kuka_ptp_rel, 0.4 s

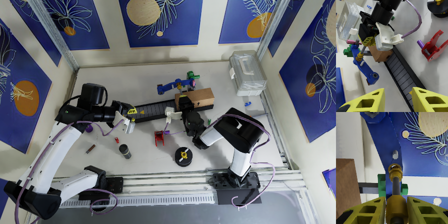R joints 45 101 28 74 34 -91, 362 -84 168, 98 18 -1, 1 2 100, 20. L joints -22 59 65 -56 33 97, 209 124 279, 30 -71 -64, -63 35 -69, 25. Camera -196 -23 941, 53 1 -85, -3 -100 -3

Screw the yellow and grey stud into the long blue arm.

R: PTP_REL {A1 -0.23, A2 0.27, A3 -0.55, A4 0.71, A5 -0.35, A6 -0.02}
R: GRIP(8.0)
L: PTP_REL {A1 -0.23, A2 -0.20, A3 -0.18, A4 0.17, A5 -0.21, A6 -0.26}
L: GRIP(24.5)
